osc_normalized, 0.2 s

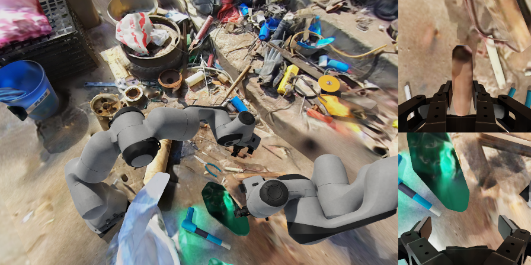R -83 -162 307, 2 -1 -100, 27 -96 1, 85. L 247 -156 92, -4 0 -100, -88 47 4, 26. Camera -229 26 1253, 45 1 -89, 0 -100 -1

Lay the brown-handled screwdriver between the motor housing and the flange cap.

[0.000, 0.000, 0.000, 0.000, 0.000, 0.000, -1.00, 0.134, 0.156, 0.174, 0.003, -0.007, 0.108, 0.99]
